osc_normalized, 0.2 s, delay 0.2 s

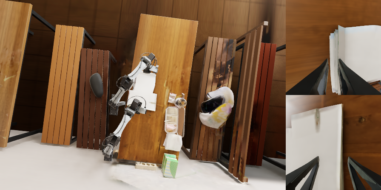R 263 244 46, 41 15 -90, -9 -97 -21, 71. L 306 599 39, 23 -21 -95, -10 -98 19, 26. Camera 278 317 1444, 0 3 -100, 99 11 0

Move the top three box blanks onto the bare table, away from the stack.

[-0.002, 0.001, -0.004, -0.001, -0.004, -0.001, -0.43, -0.003, -0.006, -0.003, -0.006, -0.005, -0.001, 0.48]
